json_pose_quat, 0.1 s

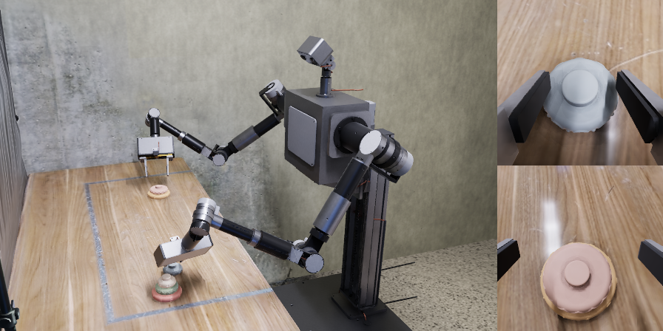R 631 -376 99, 12 70 -71, 98 -17 0, 79. L 695 239 36, 13 -70 -70, -98 -18 0, 44. Base. Head 0 46. Camera 939 1591 849, -32 -88 -34, -94 34 0
{"right": {"position": [0.631, -0.376, 0.099], "rotation": [0.247, -0.708, -0.593, -0.293], "gripper": 0.079}, "left": {"position": [0.695, 0.239, 0.036], "rotation": [0.246, 0.711, -0.589, 0.295], "gripper": 0.044}, "base": [0.000, 0.000, 0.000], "head": [0.000, 0.800]}

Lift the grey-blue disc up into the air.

{"left": {"position": [0.697, 0.238, 0.032], "rotation": [0.246, 0.710, -0.590, 0.295], "gripper": 0.035}, "head": [0.000, 0.798]}
